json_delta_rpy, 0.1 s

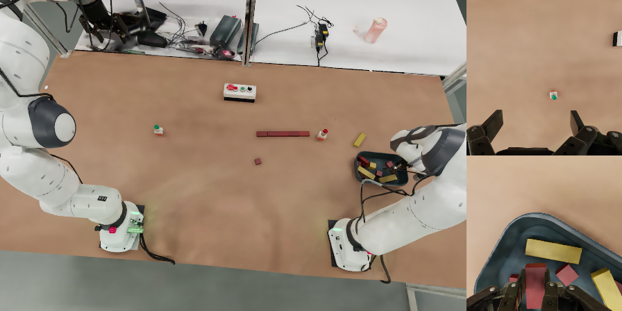R 323 -765 58, -2 -1 -100, -50 87 0, 27. L 584 515 483, 0 -8 -100, -3 -100 8, 88. Camera -141 14 1178, 39 1 -92, 8 -100 2

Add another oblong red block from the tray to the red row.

{"right": {"position": {"x": 0.4, "y": 0.1, "z": 3.7}, "grip": 0.00}}
